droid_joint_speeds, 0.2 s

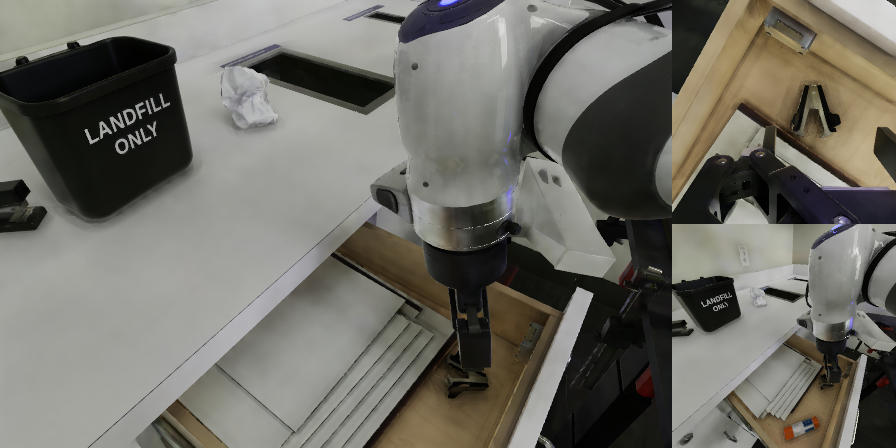R joints 18 28 9 -133 -2 149 14, 395 228 -60, -22 -4 -97, -25 97 2, 73. Camera 433 543 349, 27 -71 -66, -94 -35 -1

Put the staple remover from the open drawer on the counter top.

[-0.01, -0.02, 0.00, -0.01, 0.00, -0.01, -0.01, 0.16]
